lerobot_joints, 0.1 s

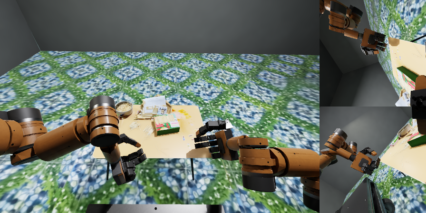R joints 130 -77 26 104 9 -106 -11, 560 -194 96, 18 98 -12, 4 12 99, 25, tips -97 -80 143, -87 -103 147, -63 -118 143, -37 -90 43, -19 -109 35. L joints -135 -89 -46 90 -26 -114 -5, 497 74 90, 60 -80 -8, -37 -19 -91, 25, tips -95 80 143, -86 102 144, -63 119 143, -37 90 42, -18 109 34. Torso joints 128. Base. Camera 94 -3 701, 76 -1 -65, 0 -100 2
{"right_j1.pos": 130.3, "right_j2.pos": -77.0, "right_j3.pos": 26.2, "right_j4.pos": 104.4, "right_j5.pos": 9.0, "right_j6.pos": -106.1, "right_j7.pos": -11.0, "right_grip.pos": 17, "right_thumb_x.pos": -96.7, "right_thumb_y.pos": -80.0, "right_thumb_z.pos": 142.8, "right_index_x.pos": -86.6, "right_index_y.pos": -102.5, "right_index_z.pos": 146.8, "right_middle_x.pos": -62.5, "right_middle_y.pos": -118.0, "right_middle_z.pos": 142.7, "right_ring_x.pos": -37.3, "right_ring_y.pos": -90.4, "right_ring_z.pos": 42.6, "right_little_x.pos": -19.0, "right_little_y.pos": -109.1, "right_little_z.pos": 34.7, "left_j1.pos": -135.5, "left_j2.pos": -88.9, "left_j3.pos": -46.3, "left_j4.pos": 89.5, "left_j5.pos": -25.5, "left_j6.pos": -113.9, "left_j7.pos": -4.7, "left_grip.pos": 16, "left_thumb_x.pos": -95.5, "left_thumb_y.pos": 79.8, "left_thumb_z.pos": 143.2, "left_index_x.pos": -86.3, "left_index_y.pos": 101.9, "left_index_z.pos": 144.3, "left_middle_x.pos": -62.9, "left_middle_y.pos": 119.2, "left_middle_z.pos": 142.7, "left_ring_x.pos": -37.0, "left_ring_y.pos": 90.5, "left_ring_z.pos": 42.2, "left_little_x.pos": -18.5, "left_little_y.pos": 109.2, "left_little_z.pos": 34.2, "t1.pos": 127.7, "forward.pos": 0.0, "left.pos": 0.0, "turn_left.pos": 0.0}

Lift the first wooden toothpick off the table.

{"right_j1.pos": 130.3, "right_j2.pos": -77.0, "right_j3.pos": 26.2, "right_j4.pos": 104.4, "right_j5.pos": 9.0, "right_j6.pos": -106.1, "right_j7.pos": -11.0, "right_grip.pos": 16, "right_thumb_x.pos": -96.8, "right_thumb_y.pos": -80.3, "right_thumb_z.pos": 142.5, "right_index_x.pos": -86.8, "right_index_y.pos": -102.7, "right_index_z.pos": 146.9, "right_middle_x.pos": -62.6, "right_middle_y.pos": -118.0, "right_middle_z.pos": 142.8, "right_ring_x.pos": -37.6, "right_ring_y.pos": -90.7, "right_ring_z.pos": 42.3, "right_little_x.pos": -19.2, "right_little_y.pos": -109.3, "right_little_z.pos": 34.4, "left_j1.pos": -130.0, "left_j2.pos": -92.0, "left_j3.pos": -54.1, "left_j4.pos": 87.2, "left_j5.pos": -28.9, "left_j6.pos": -108.0, "left_j7.pos": -10.5, "left_grip.pos": 16, "left_thumb_x.pos": -95.9, "left_thumb_y.pos": 79.9, "left_thumb_z.pos": 143.1, "left_index_x.pos": -86.6, "left_index_y.pos": 102.4, "left_index_z.pos": 144.6, "left_middle_x.pos": -63.2, "left_middle_y.pos": 119.6, "left_middle_z.pos": 142.9, "left_ring_x.pos": -36.9, "left_ring_y.pos": 90.6, "left_ring_z.pos": 42.9, "left_little_x.pos": -18.6, "left_little_y.pos": 109.4, "left_little_z.pos": 34.4, "t1.pos": 127.7, "forward.pos": 0.0, "left.pos": 0.0, "turn_left.pos": 0.0}
